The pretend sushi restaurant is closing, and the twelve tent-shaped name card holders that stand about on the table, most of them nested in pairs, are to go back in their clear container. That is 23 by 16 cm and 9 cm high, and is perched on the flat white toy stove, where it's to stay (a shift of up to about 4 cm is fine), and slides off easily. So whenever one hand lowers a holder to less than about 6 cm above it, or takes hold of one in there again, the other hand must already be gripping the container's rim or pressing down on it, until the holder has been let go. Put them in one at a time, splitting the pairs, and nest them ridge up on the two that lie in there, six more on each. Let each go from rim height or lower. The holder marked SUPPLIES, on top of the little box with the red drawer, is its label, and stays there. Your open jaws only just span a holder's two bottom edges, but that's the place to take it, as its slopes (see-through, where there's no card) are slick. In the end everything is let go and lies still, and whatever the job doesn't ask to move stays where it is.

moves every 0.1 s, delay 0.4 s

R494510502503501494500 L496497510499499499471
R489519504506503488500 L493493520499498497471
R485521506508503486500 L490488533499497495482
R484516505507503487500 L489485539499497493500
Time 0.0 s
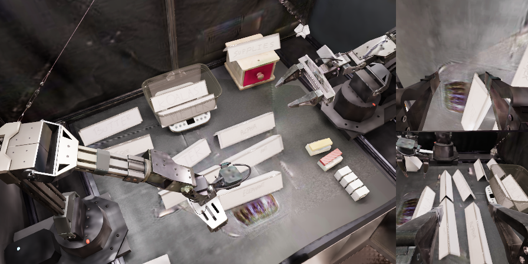C555 R554674401410524464461491592064 L506713328527596498450516585064

R485513505506503488500 L490484538500497493500
R486511504506503489500 L489484538500498492500
R486511504506502489500 L489484538501499491500
R486511504506502489500 L488484540501498491500
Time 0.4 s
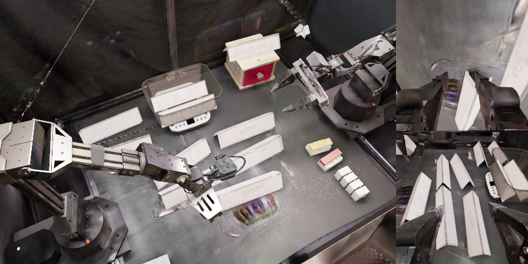C555 R552682402414540468461490592064 L503712335530595497450518585036

R486510504505502489500 L488484540503499490500
R486510504504502489500 L488484539504499490500
R486509504504502489500 L488484539504499490500
R486509504503502489500 L488484539506500490500
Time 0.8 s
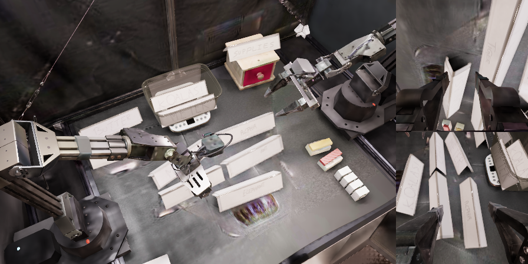C555 R548689403422557474462488592064 L498707350539592497451523584036

R487509504503501488500 L488484540507500490500
R486509504503501489500 L488484540508500490500
R487510503502501488500 L488484541509500491500
R486510503502500488500 L488482542510500491500
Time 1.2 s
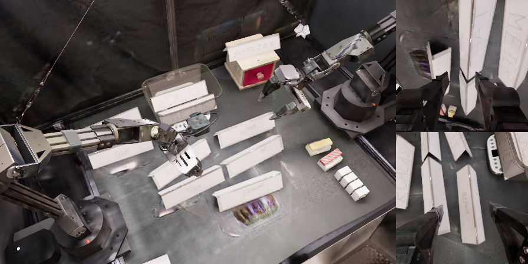C555 R545695405431569479462489592064 L494703361548588501454524586036

R487510503502500488500 L489481542511500491500
R486511504501501488500 L490480544512500491500
R486512504501500488500 L490480546512500492500
R486513504501500488500 L490481546512499493500
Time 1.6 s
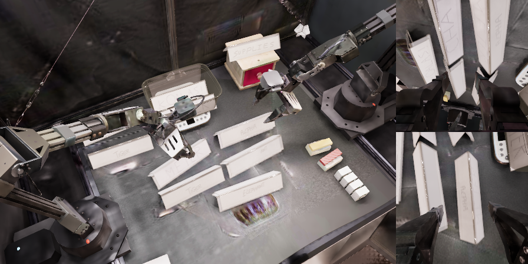C555 R543701406443580483460492591064 L489700374556583507458520589036

R488511503500500491500 L490484543511499495500
R490509502500500493500 L492487538509499496500
R491506501500500496500 L493489533508499496500
R491503501500500497500 L494490528507499497500
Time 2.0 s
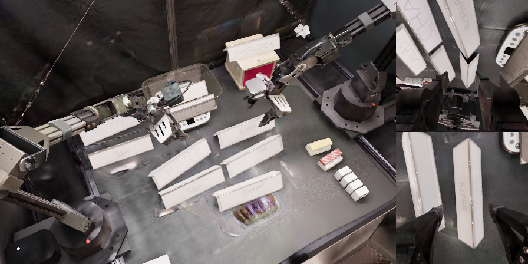C555 R539709407460591485459497591064 L484695389563575518462510592036

R491500501 L496490524506499497500
R493497501500501500500 L498490518505499498500
R493494501 L499493515503499498500
R494493501 L499495514
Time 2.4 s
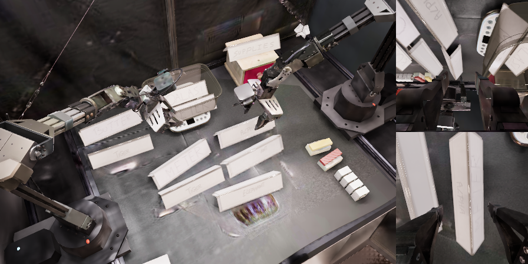C555 R538714408469594485459500591064 L481693399565572524462504592036

R494492501 L498497514501499499500
R494492501 L498496513
R494492501 L499496513501498499500
R495493500 L499496513
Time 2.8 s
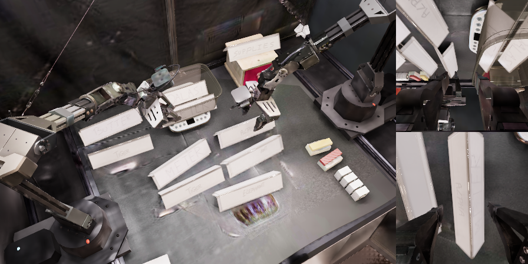C555 R537715408471595486459501591064 L480693402566571526461502592036

R497495500 L499496512
R498496500 L499494510
R499496500 L500492509
R499497500 L501492508
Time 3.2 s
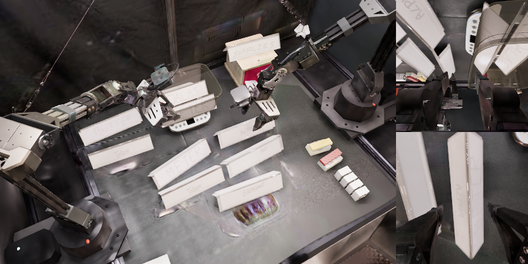C555 R537715408470594486459501591064 L479695404565571526460503592036

L501492508
L500492508
L500494506
L500496503
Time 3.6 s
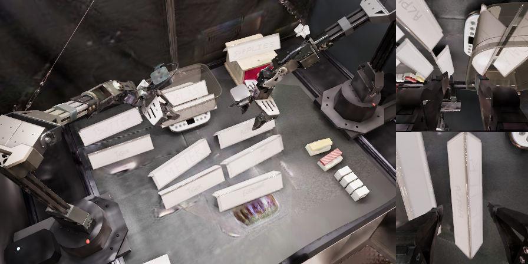C555 R536713408469594486459500591064 L479696405565571526460504591036

L500498502
hold
hold
hold
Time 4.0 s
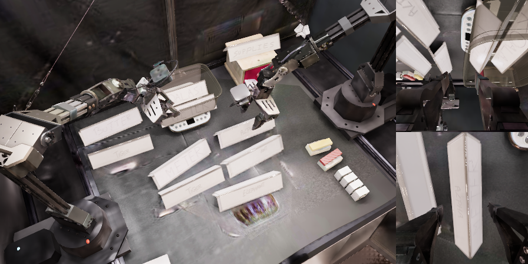C555 R536713408469594486459500591064 L479694407566570528459502591036

hold
R500503500 L501502500
R500506500 L501505500
R500508500 L500507500
R502511500 L499508499
R504514500 L499510498
R505516500 L499512497
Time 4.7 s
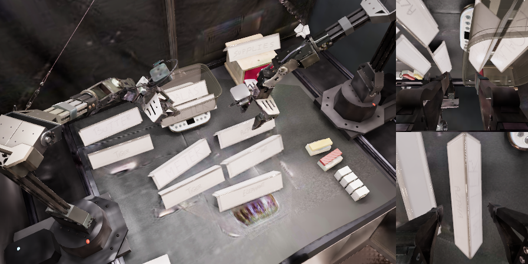C555 R535713408468594486459500591064 L479694407566570528460502591036

R506514501 L498511496
R507515501500499497500 L498511495
R507516501500499497500 L498511495
R507517501500500497500 L498512495
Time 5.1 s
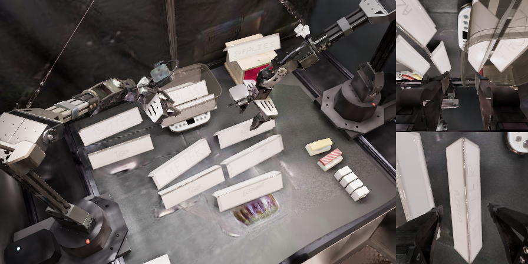C555 R534714408467593485459500591064 L480695408566569529460501592036

R508517501500500497500 L498511494
R508517501 L498511494
R507517501500500497500 L498511494
R507517501500500497500 L498512494
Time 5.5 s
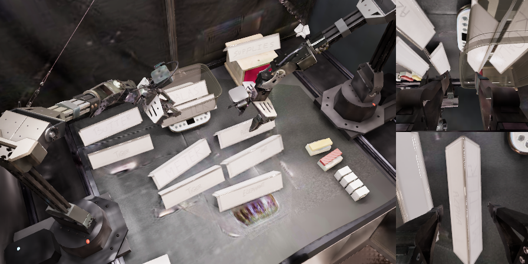C555 R534716408467593485459500591064 L480696409566569529460501592036

R508517501501500497500 L498511495
R508517501 L498512494
R508516501 L498510494
R508515501 L498508494
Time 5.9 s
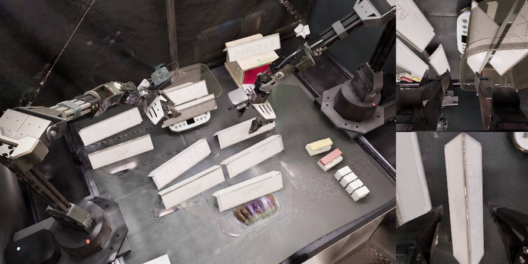C555 R534719408467593485459501591064 L480698409566569529460500591036

R508516501 L498507494
R509516501 L497507494
R509517500 L498507494
R509516500 L498507494
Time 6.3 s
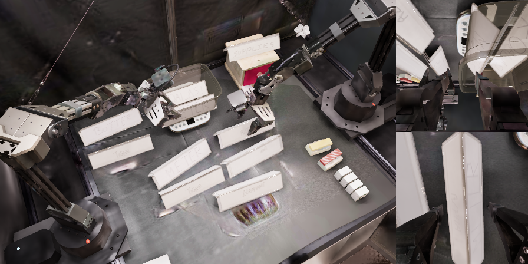C555 R533721408467593485460500591064 L480699409566569529459501591036

R509515501 L499505495
R509514501 L499503497
R508515501500499497500 L500502499
R508515501500500497500 L500501499
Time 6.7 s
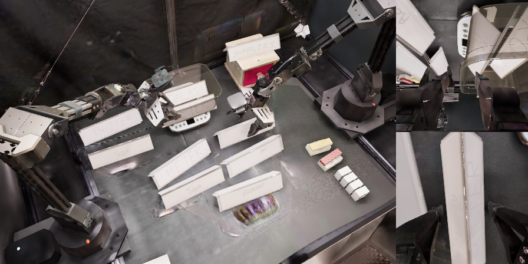C555 R533724408467593485460500592064 L480700408566569528459501591036

R508515501
R509515501
R509515501
R509514501
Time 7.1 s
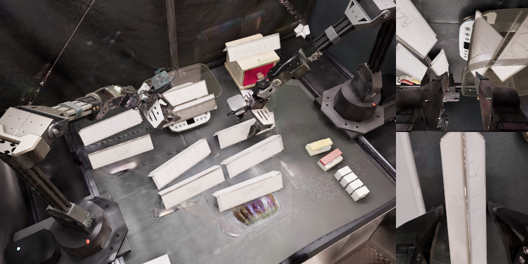C555 R533726408467593485459500591064 L479701407566570528459502591036

R509512501501499497500
R509510501
R509509501
R509509502
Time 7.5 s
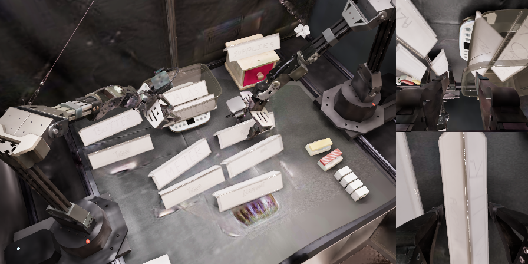C555 R533728408467593485460501592064 L479701407566570528459502591036

R509509502
R500500500500500500500 L500500500
hold
R501499500
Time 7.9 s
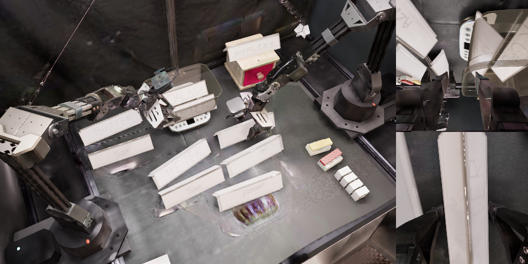C555 R533729408467593485459500591064 L479701407566570528459502591036

hold
R501497500500500499500
R501494501501500497500
R500494500
R499495500
R498496499
R498496499
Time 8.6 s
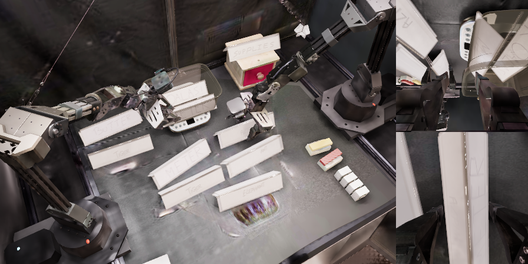C555 R534728408469594485459501591064 L479701407566570528459502591036

R497496499
R498496499
R498497499
R499498499
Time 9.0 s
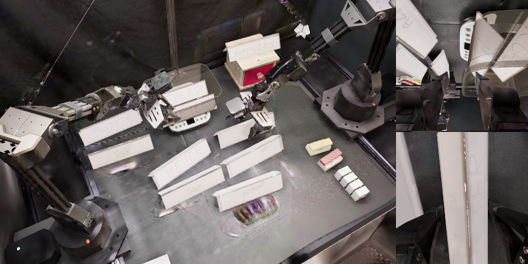C555 R534728408470594486459501591064 L479701407566570528459502591036

hold
hold
hold
R500500499500500500460 L500500500500500500465
R500500499500500500460 L500500500500500500465
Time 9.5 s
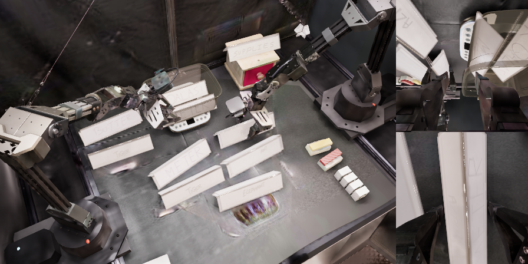C555 R534727408469594486459500591064 L479701407566570528460502591036

R500500499500500500460 L500500500500500500479
R500500499500500500460
R500500499500500500460
hold
R500494499
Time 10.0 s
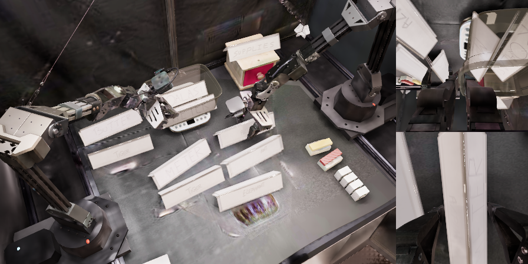C555 R534727408469594486459500591061 L479701407566570528460502591003

R500489499
R500480500
R500477500
R500478500
R499481500
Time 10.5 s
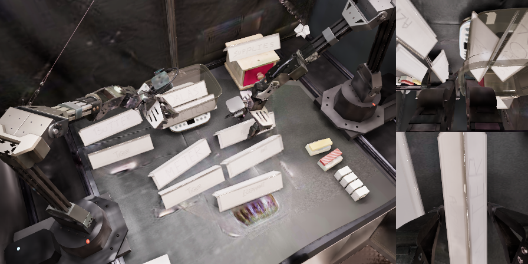C555 R534726408470594486460501591061 L479701407566570528460502591003

R499484500
R499486500
R499489500
R499491500
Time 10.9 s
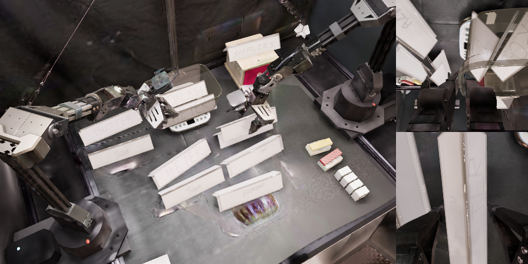C555 R534718408470594486459501591061 L479701407566570528460502591003

R499492500
R499492500
R499492500
R499494500
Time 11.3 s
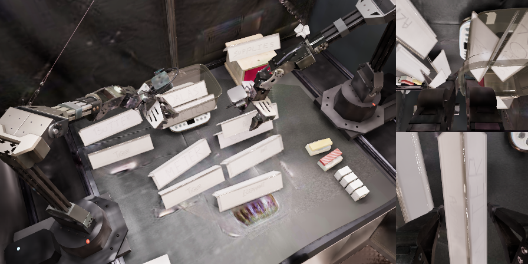C555 R534714408470594486459501591061 L479701407566570528460502591003

R499497500
hold
hold
hold
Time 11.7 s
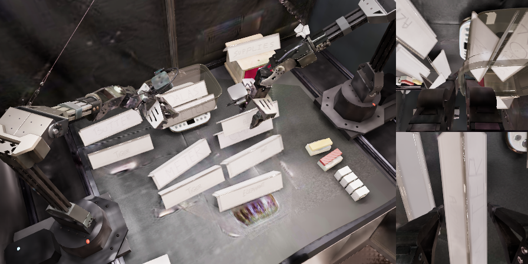C555 R534712408470594486459501591061 L479701407566570528460502591003

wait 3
R499489501
R499478502
R490463508501499501490
R483455515502500502490
R476461523503500502490
R473470527504500502490
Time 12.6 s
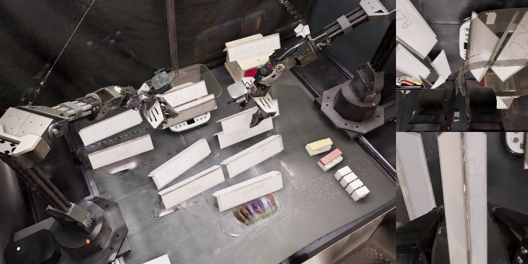C555 R534710408470594486459501591061 L479701407566570528460502591003

R472477528504500502490
R480489520
R479495521503501500490
R474497524503500500490
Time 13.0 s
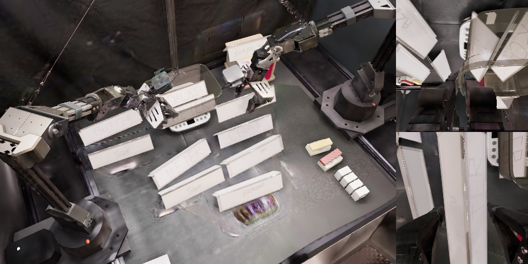C555 R527694413467594488458497591061 L479701407566570528460502591003

R469496530504500501490
R477498525503501500490
R477499523503501501490
R472499523504500501490
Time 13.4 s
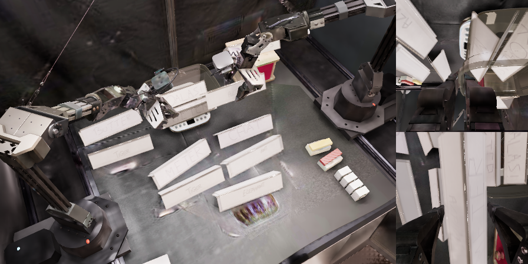C555 R520690418465593491458493590061 L479701407566570528460502591003

R467499527504500501490
R476501523503500500490
R475501521503500501490
R470500521504500501490
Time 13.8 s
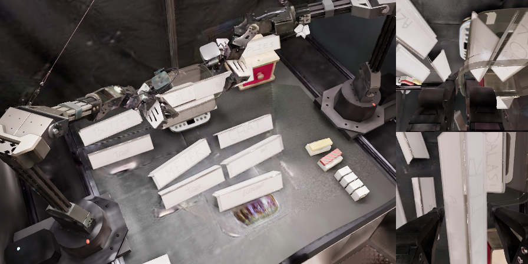C555 R510688426464593495458489590061 L479701407566570528460502591003

R464500521504500501490
R474500518503500501490
R472503510503500501490
R466506503503500501490
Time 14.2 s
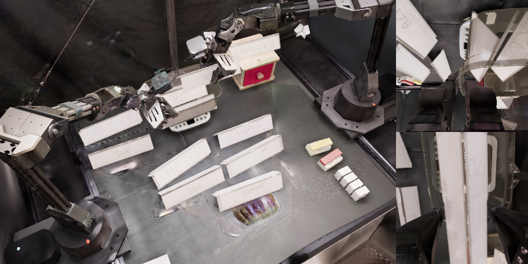C555 R499687433462592499458484589061 L479701407566570528460502591003

R460507497503500501490
R474505496
R482516495
R485527497
